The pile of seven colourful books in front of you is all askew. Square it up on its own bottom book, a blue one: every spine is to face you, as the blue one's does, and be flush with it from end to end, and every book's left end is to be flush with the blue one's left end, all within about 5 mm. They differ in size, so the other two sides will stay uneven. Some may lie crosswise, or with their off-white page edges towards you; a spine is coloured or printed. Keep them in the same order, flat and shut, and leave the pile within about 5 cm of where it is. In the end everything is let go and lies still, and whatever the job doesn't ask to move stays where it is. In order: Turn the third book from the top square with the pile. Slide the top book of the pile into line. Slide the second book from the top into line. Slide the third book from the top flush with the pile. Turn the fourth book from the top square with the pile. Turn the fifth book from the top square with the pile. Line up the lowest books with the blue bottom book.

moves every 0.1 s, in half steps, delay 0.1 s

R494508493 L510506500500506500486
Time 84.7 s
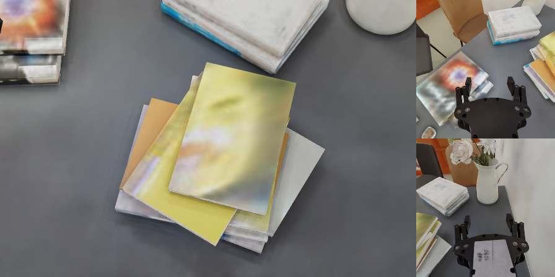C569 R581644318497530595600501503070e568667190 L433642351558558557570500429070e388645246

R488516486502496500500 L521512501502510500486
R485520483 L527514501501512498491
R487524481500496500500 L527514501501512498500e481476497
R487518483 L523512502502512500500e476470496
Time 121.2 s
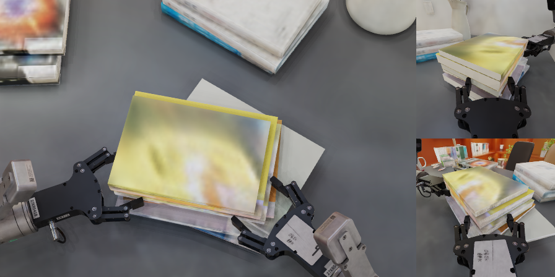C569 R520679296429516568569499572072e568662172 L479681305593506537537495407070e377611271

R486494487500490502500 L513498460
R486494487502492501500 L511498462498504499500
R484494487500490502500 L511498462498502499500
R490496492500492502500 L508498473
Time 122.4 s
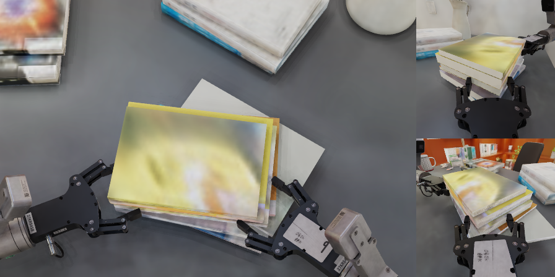C569 R521678296424515563564500577071e571662175 L478681301592505539539493408069e377611270

R513500501500502500500 L499500502500502500500
R513502501
R513502501 L499500502
R513502501 L497500505500502500500
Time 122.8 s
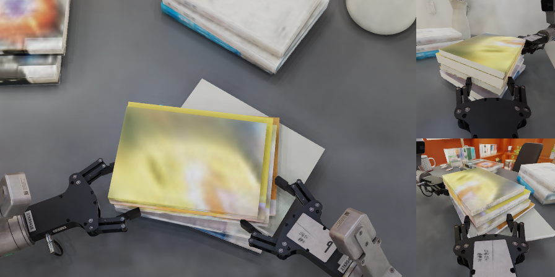C569 R522678296424515563564500577071e571662175 L478681302592505538538493408069e377611270

R513502501 L497500505
R509502504502502500500 L498500507
R505500505 L499500511500502500500
R503502505500504498500 L497500513
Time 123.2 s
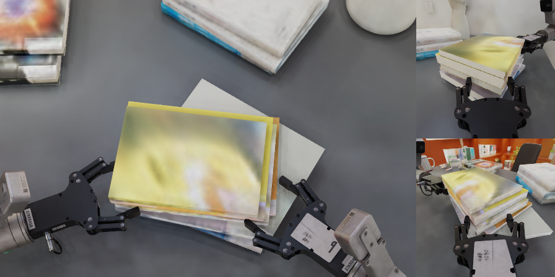C569 R524678296424514564564499577071e572662175 L478681302593505536536493407069e377611270

R503502505 L497500513
R503500503 L498500509
L498500507
L498500507
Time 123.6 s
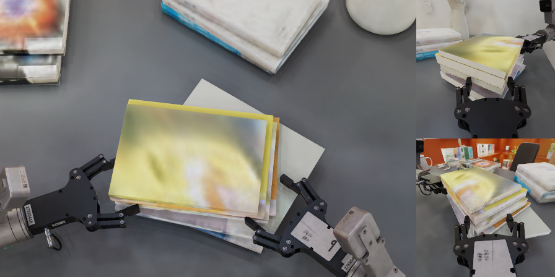C569 R524678297425515565566499576071e571662175 L478681303593505535536493407069e377611271

L498500507
L498500507
L499500504
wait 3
R501502496508496500500 L498502499505496503500
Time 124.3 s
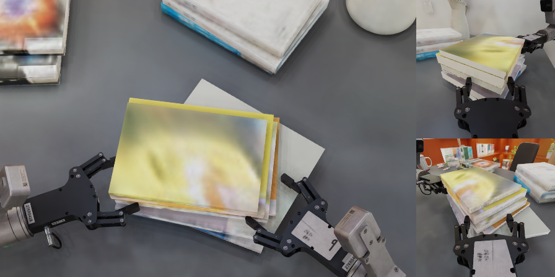C569 R524678297426515565566499575071e571662175 L478681303593505536536493407069e377611271

R500504490516492498500 L498502492510490506500
R498516492513498501500 L500508490503494505500
R497524495507504504500 L501516489
R495520503 L511508487
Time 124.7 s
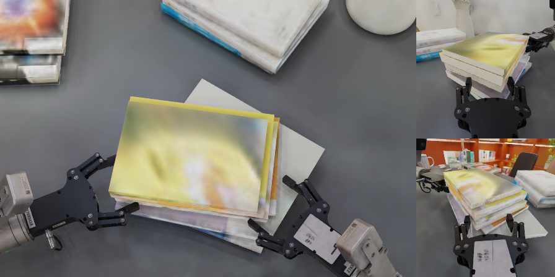C569 R525679296425509565564492576071e571662175 L477682304591507541541499409069e377611270

R497510511 L518502483
R500498516 L518496491
R500498516 L516498500
R500500516 L516496506
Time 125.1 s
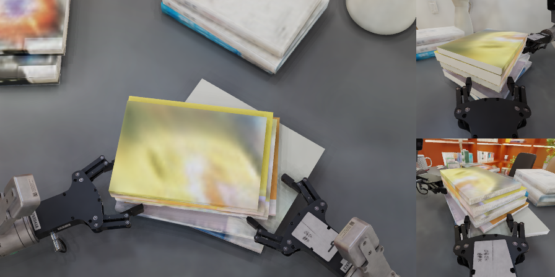C569 R525681298425508566565492575071e570663177 L479684304591507541541498409069e377612270

R500500516 L514496507
R496500507 L508496508
R493500498 L503496512
R496500499 L503496503
